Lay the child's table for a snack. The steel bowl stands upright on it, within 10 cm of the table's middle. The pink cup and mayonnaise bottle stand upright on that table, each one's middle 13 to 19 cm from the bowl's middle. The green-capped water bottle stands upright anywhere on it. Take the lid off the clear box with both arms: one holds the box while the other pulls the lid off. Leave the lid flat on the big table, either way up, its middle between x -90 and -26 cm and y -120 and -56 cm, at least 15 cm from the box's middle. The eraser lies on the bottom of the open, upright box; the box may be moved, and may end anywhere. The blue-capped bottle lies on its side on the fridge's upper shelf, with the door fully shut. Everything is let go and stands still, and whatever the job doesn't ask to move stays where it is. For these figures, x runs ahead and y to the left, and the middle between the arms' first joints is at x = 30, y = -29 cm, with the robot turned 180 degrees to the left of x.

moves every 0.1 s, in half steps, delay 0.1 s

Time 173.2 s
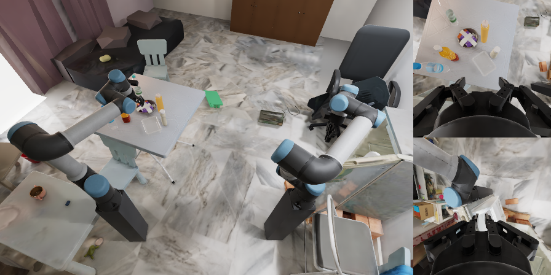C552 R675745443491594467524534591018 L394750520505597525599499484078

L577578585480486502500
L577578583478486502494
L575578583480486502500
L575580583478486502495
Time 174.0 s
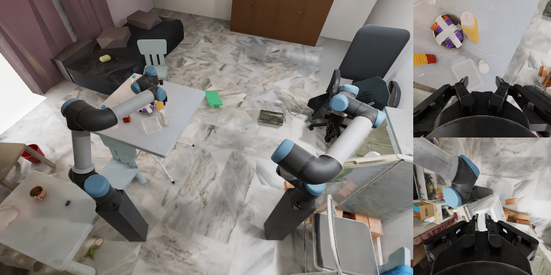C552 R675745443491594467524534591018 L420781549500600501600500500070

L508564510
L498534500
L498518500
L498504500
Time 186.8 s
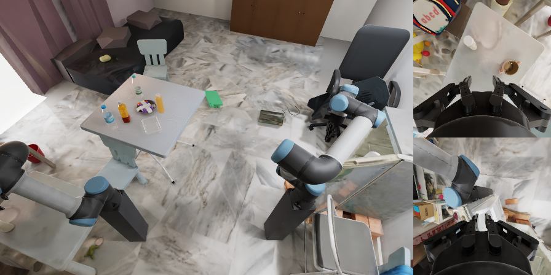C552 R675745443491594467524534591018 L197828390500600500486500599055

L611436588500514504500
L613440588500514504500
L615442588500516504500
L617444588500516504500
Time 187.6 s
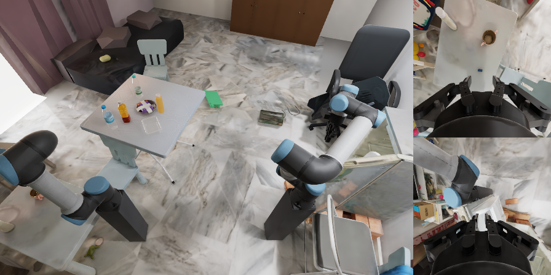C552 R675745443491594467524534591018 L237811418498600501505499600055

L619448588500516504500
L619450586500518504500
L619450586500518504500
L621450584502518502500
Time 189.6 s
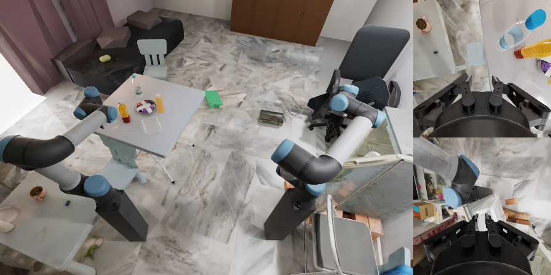C552 R675745443491594467524534591018 L340776509491600505552501586049

L582484631502510502500
L576488633502508502495
L574490637500506502495
L570492637500506502492
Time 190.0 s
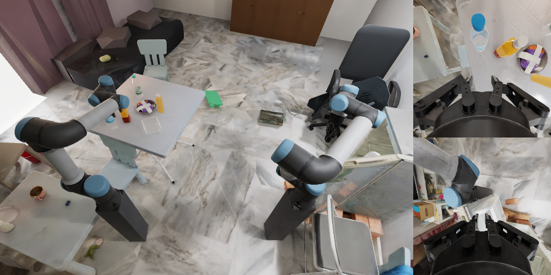C552 R675745443491594467524534591018 L352774530491599506555501583044

L570492637502506502500
L572492635502506502494
L572492637502506502500
L572496637500508502495
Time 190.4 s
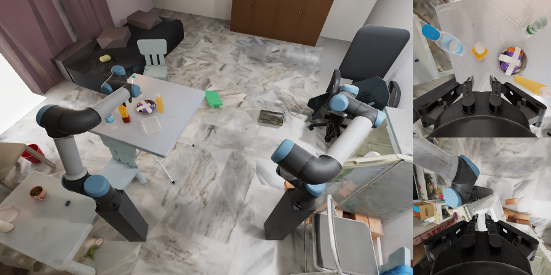C552 R675745443491594467524534591018 L364773555490599507558501581038

L572502637500508502500
L572520633498506500500
L570532629
L566558619496504498500
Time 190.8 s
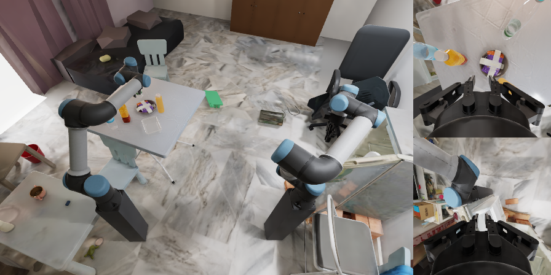C552 R675745443491594467524534591018 L377777582489599506561501579036

L564576613494504496500
L558598599492502494500
L553608591492500494500
L541616573494500496500
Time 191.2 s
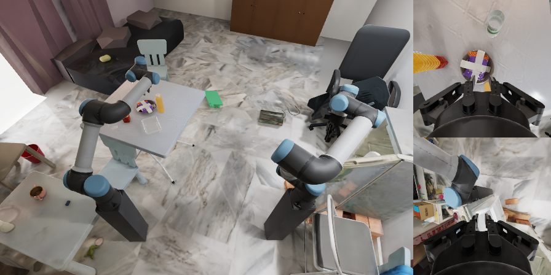C552 R675745443491594467524534591018 L386793599492600502562503579036

L531618564
L515598536
L504574520
L500534504
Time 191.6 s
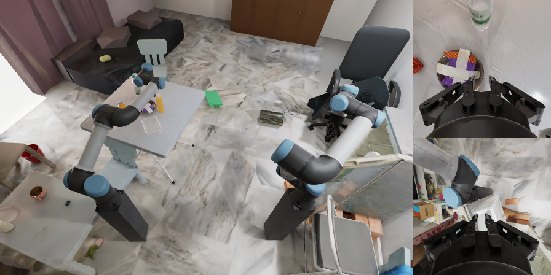C552 R675745443491594467524534591018 L390811607493600501562504578036

L500514502
hold
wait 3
L502516496498500498500
L504536492498498498500
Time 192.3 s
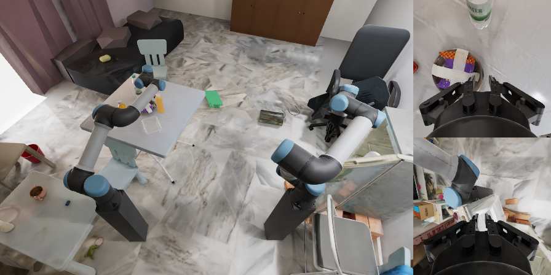C552 R675745443491594467524534591018 L389814607493600501562504578036

L502554492
L500558494
L500548498
L500542498
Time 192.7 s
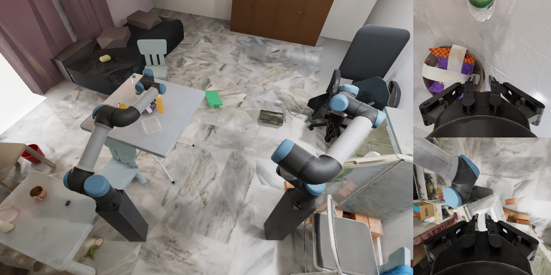C552 R675745443491594467524534591018 L389823606494600500561504579036

L500524500500498500464
L500512498500498500464
L500504500500500500464
L500502498500500500479
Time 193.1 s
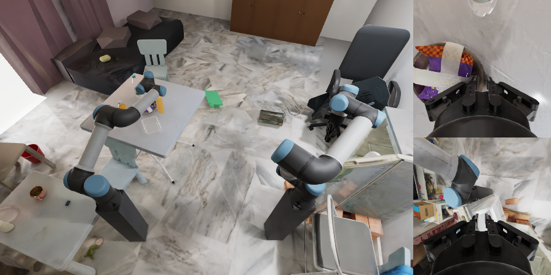C552 R675745443491594467524534591018 L389825606494600501561503579015

L500502496500500500485
L500502496500500500485
L500500498498500500485
hold
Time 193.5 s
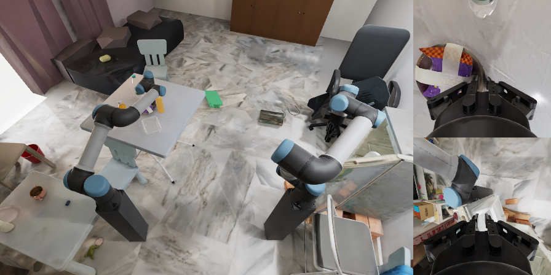C552 R675745443491594467524534591018 L389825606494600501561503579015

hold
L502504498
L502504498
L502504498
L502504498
L502504498
L502504498
L502504498
L502504498
L502504498
L502504498
L502504498
L502504498
L502504498
L502504498
L502504498
L494480496
L488456494498500502490
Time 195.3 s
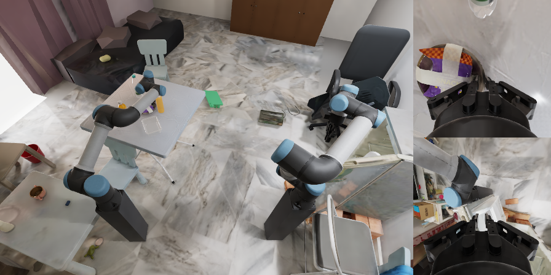C552 R675745443491594467524534591018 L389824606494600500561504579014

L482424490
L480408490496500502490
L482386484498500502492
L486374482500500502492
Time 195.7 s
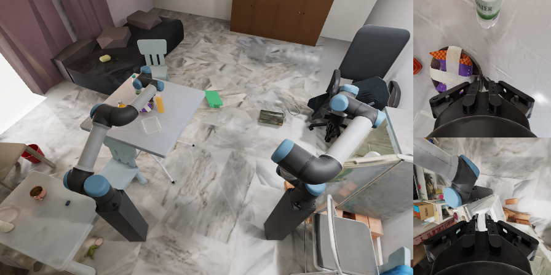C552 R675745443491594467524534591018 L385810604492600497561507579008

L488362478502500500492
L490360478
L492358474
L492360470
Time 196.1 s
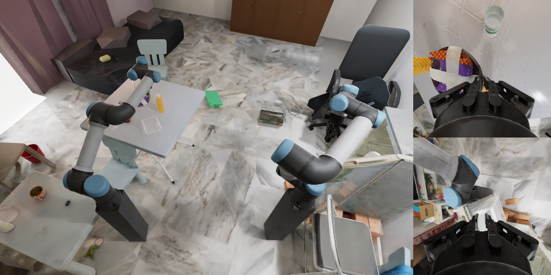C552 R675745443491594467524534591018 L383787600492600498561507579008

L501366450498500502492
L509374432496500504492
L526396400492500508492
L536416381490500510492
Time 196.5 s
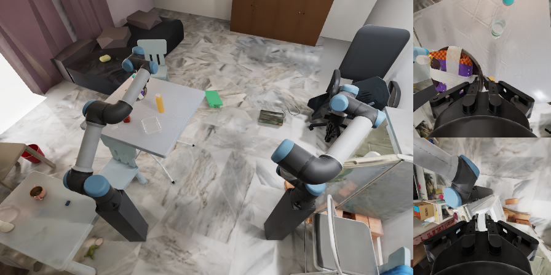C552 R675745443491594467524534591018 L384767588490599494560511579008

L538444361486502512492
L532460355486502512492
L502480352488502510492
L480492352492502508492
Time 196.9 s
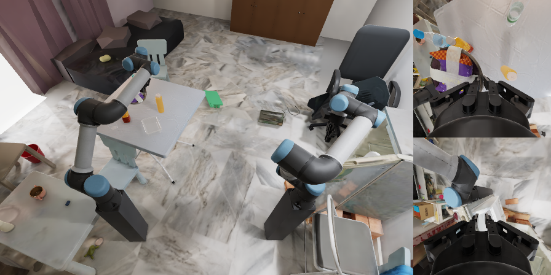C552 R675745443491594467524534591018 L388760559482597484560523577008

L448508361496504504492
L434516367498504504492
L416522379500504502492
L408528385
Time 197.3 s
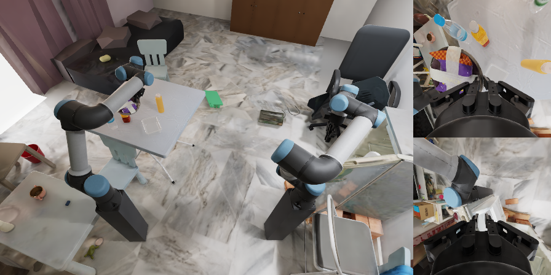C552 R675745443491594467524534591018 L378764538479596483560527575008

L402530391500504500492
L402532393500504500492
L400532394502506500492
L400534394
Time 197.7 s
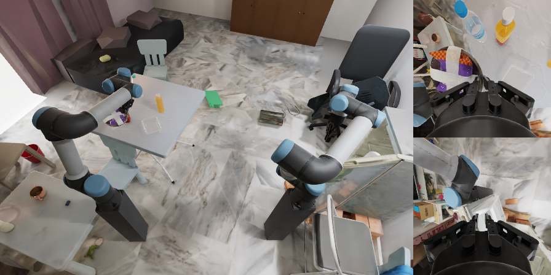C552 R675745443491594467524534591018 L360771518479596483562527573008

L398534394502504500493
L398534394
L398536396500504500493
L398538398
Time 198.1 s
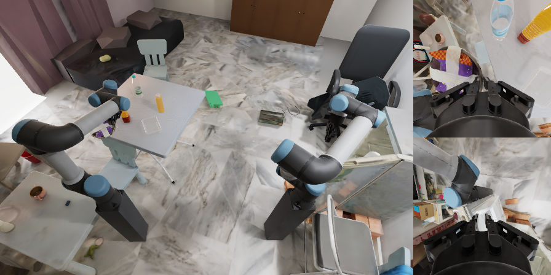C552 R675745443491594467524534591018 L341778499479596483564527572008

L396542400502504500493
L394542402502504500493
L394546404
L393548406500504500493
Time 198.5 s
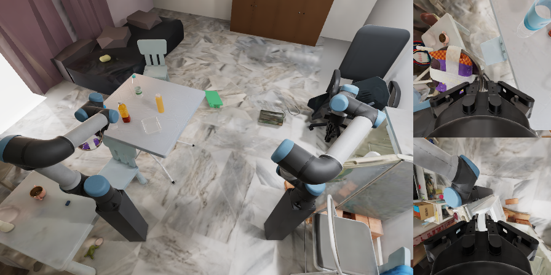C552 R675745443491594467524534591018 L322786480478596484566527571008

L393552408
L391554412502504500493
L391556416502504500493
L389558416
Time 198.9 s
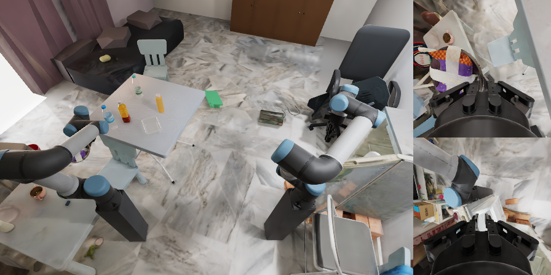C552 R675745443491594467524534591018 L303797464478596485567526569008

L387560418500504500493
L387562420
L385566424500504500493
L387568426500504502493
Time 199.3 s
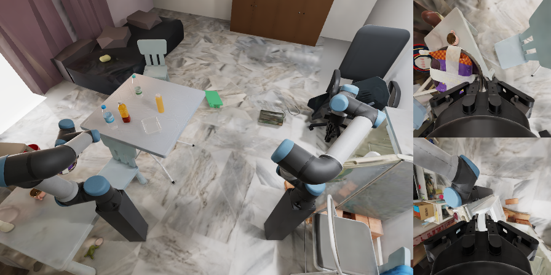C552 R675745443491594467524534591018 L282808449478597485569526568008

L385570428
L387570428500504500493
L385570428
L387570428500504500493
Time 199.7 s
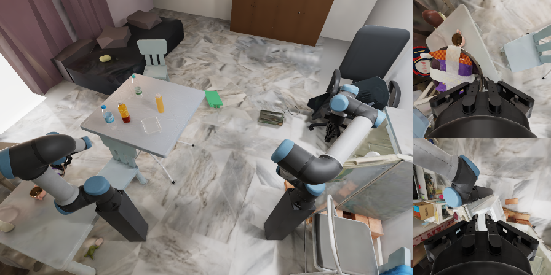C552 R675745443491594467524534591018 L261821436478597486570525566008

L385570430500504502493
L385570430
L385568430500504500493
L385568430
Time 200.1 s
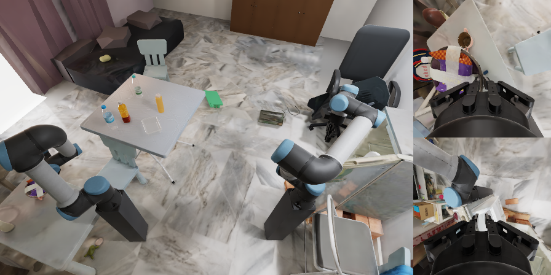C552 R675745443491594467524534591018 L241834423477596487572526565008

L387574432500504500493
L389580434
L399594438500504500493
L407602439
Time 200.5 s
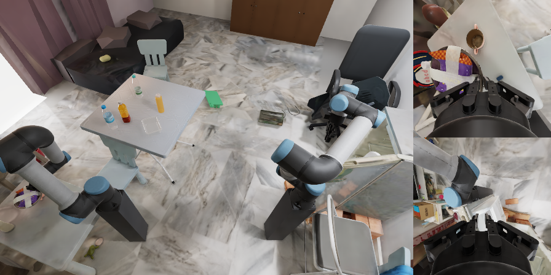C552 R675745443491594467524534591018 L221849410477596487573526563008

L431616451
L449620459
L470600474
L478574480
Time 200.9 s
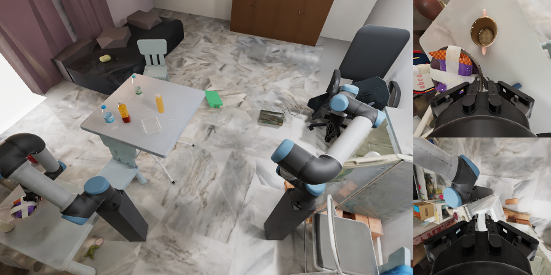C552 R675745443491594467524534591018 L211870402477597487574526563008

L488534492
L494514496
L496498502
L496498502
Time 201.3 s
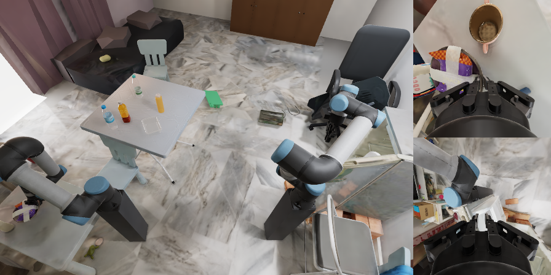C552 R675745443491594467524534591018 L210875401477597487574526563008

hold
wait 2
L502522502
L504544502
L506566502
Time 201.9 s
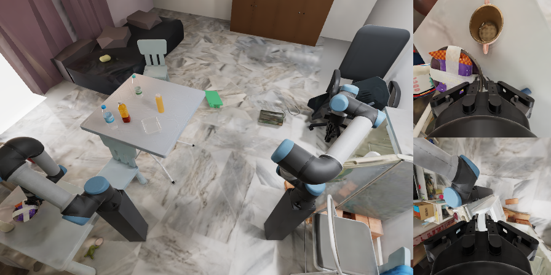C552 R675745443491594467524534591018 L210879401477596487573526563008

L506572502
L504562504
L504548504
L502522504500502500521
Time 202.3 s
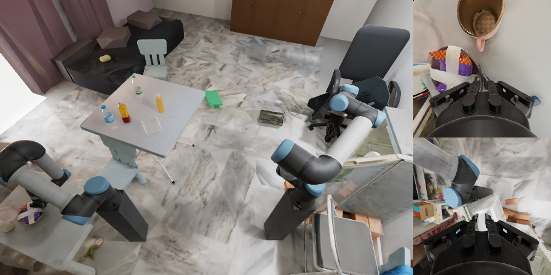C552 R675745443491594467524534591018 L210889401477596487573526563008

L502510502500502500521
L500502502500500500521
L502502502500500500511
hold
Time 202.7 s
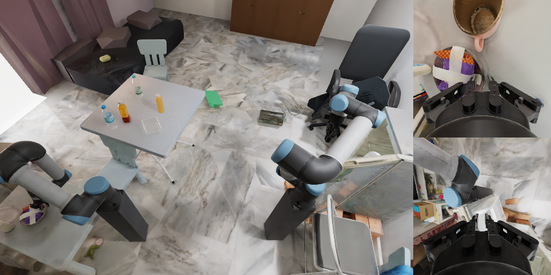C552 R675745443491594467524534591018 L210890402477596487573526563028

hold
hold
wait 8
R480510518504502502500 L506474504
R463522537506504502500 L512448508
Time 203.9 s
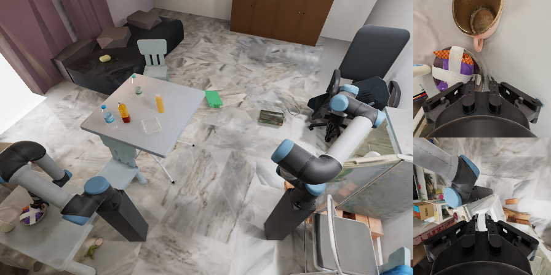C552 R673746445491594468524533591018 L211888402477597487574526562028

R431542567514506504500 L522402514
R415552583518506506500 L526376518
R399560596520508508500 L528352522
R397562598520508508500 L528350524
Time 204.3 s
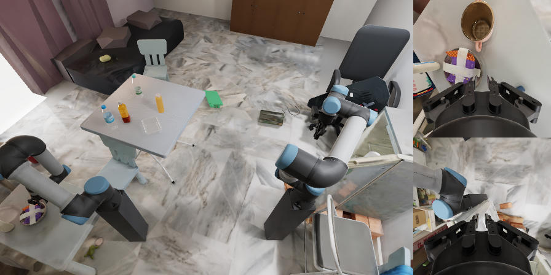C552 R660753458487597478527525593018 L216870404478597487574525562028

R398564600520510506505 L532350526
R398564600522508506505 L536352527500502502500
R397562598520510506506 L549358535500510500500
R395562598520508508500 L559364543502518498500
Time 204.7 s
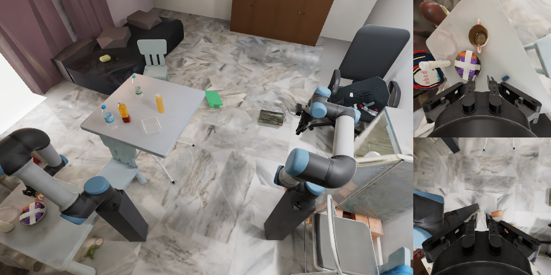C552 R639766478482598494532511594023 L225841410478597488576525560028

R395562596520508508500 L579380553502528494507
R393564594522506508500 L589390559504534494507
R387564584524506508500 L601406564502542492513
R381562576524504508500 L605416566504546492506
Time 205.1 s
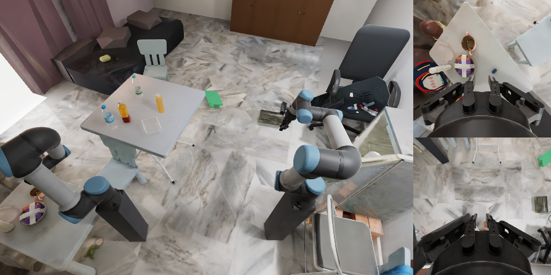C552 R622776494478597507535501594024 L239824419480598493587521545035

R373562564526500508500 L611422570504548490511
R369560556528496508500 L611422570504548490506
R363560538532492508505 L613422570504548490511
R358556526534490507505 L613424570504550490506
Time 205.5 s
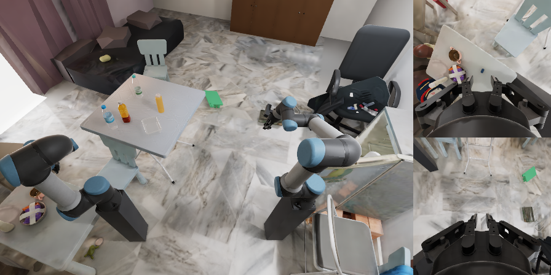C552 R599786505473593525534485593025 L259810432485599500598514516047

R356554508534486505505 L613424570504550490511
R354550498536484505500 L613424570504550490507
R354546480536480505500 L613426570502550490511
R354544470538480505500 L615428572502550490506
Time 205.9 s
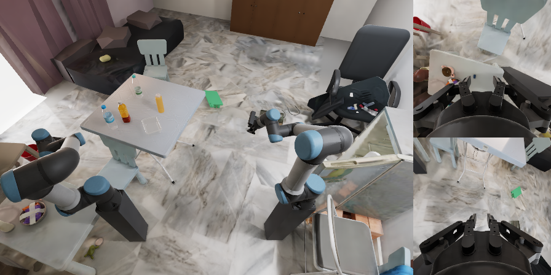C552 R569796505465582545525462589029 L283796446494600505598507481060

R357540456536476503500 L617434574502554492509
R359538450536476501500 L619438576504556492505
R361534444536474501500 L621448576502558494507
R361534444538474501500 L621452576500560496500
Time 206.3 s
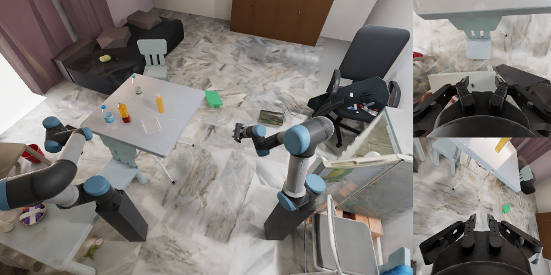C552 R546801497457571556514444582029 L302787458500600506588502452067

R359532442538474503500 L625462578500562498500
R359532444538474503500 L627466580500564500500
R359532444538474501500 L627478580500566500500
R359532444538474501500 L627484580498568502500
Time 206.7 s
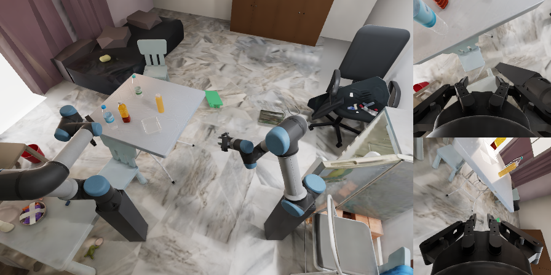C552 R517807486444553564501424565029 L328782474503600504558501418070

R357530444540474501500 L625494584498572504500
R357530448540474503500 L623496586498572504500
R353528460542474503500 L617500596498572504500
R352528470542474503500 L612502602500572504500
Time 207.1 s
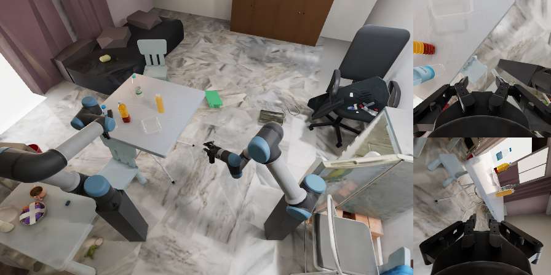C552 R494811478434537565495411546029 L348782487502600501521500402070

R352522500546478505500 L604506612500572504500
R354520522548480507500 L596506617500574502500
R369510556546486511500 L586508625500572500500
R381506570542488511500 L578510629500572500500
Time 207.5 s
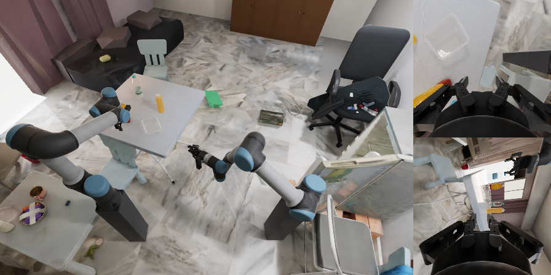C552 R468814481424515564495402517029 L365783508500600499475499403070

R413502565532492510500 L568514635500570500500
R437502549524494508500 L562514639502570500500
R472504524510498504500 L558516639502570500500
R488506510 L556518639502568500500
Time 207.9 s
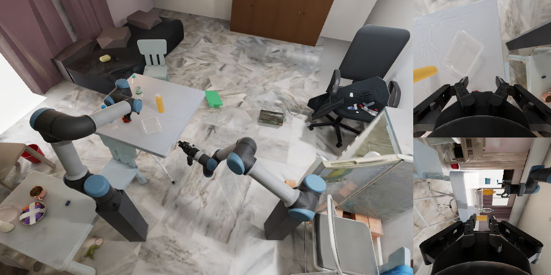C552 R454814491422500562501400500029 L377787533500600500436500423070

R502506502 L554526637500568500500
L552534635500566500500
L535570595500548500500
L521602560500528500500
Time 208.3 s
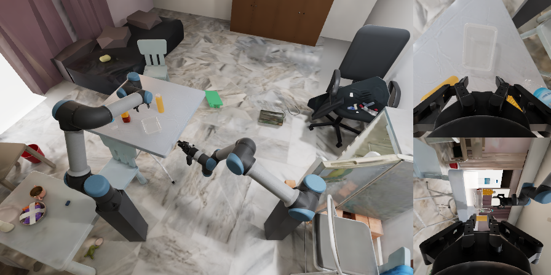C552 R455814491422500562500400500029 L387797557499600500410499456070

L504598522500508500500
L500574512
L496534502
L496516502
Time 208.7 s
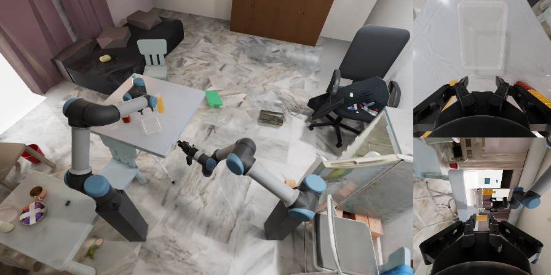C552 R455814491422500562500400500029 L388809558499600500409499459070

L496500502
L496500502
L496498502
L496498502
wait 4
L498522502
L498544504
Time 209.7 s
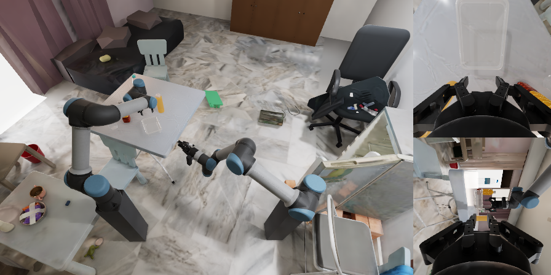C552 R455814491422500562500400501029 L388811559499600500409499458070

L498564502500502498500
L500568498
L506546476500496500500
L511522456500488500500
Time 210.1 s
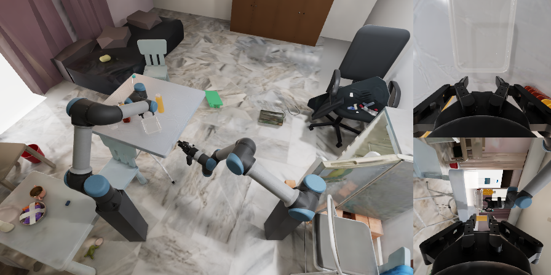C552 R455814491422500562500400501029 L388821557500600500410500457070

L513502440500480500500
L513498438500476500500
L515496436500472500500
L519496436500472500500
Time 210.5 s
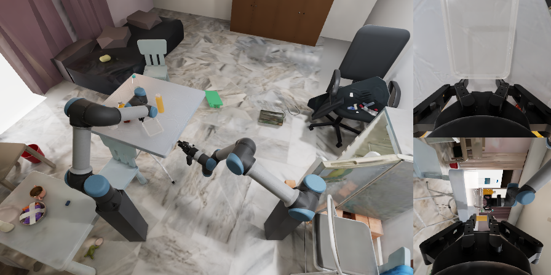C552 R455814491422500562500400501029 L389821547500600500416499446070

L521494436500472500500
L525494438500474500500
L527494440500474500500
L529496440502474498500
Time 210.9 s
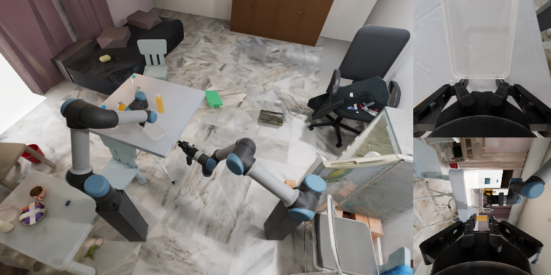C552 R455814491422500562500400501029 L393821536499600499427499432070

L529496446502474498500
L527496452500478500500
L520494472500488500500
L510496486
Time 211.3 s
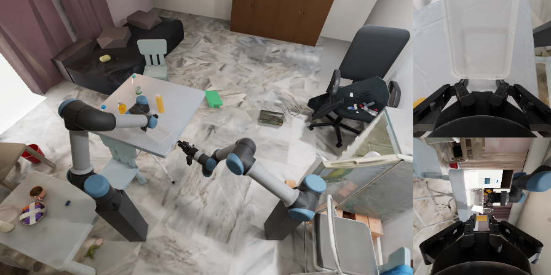C552 R455814491422500562500400501029 L397821528500600500437500422070

L504496498
L504498498
L504496498
L504496498
L504498498
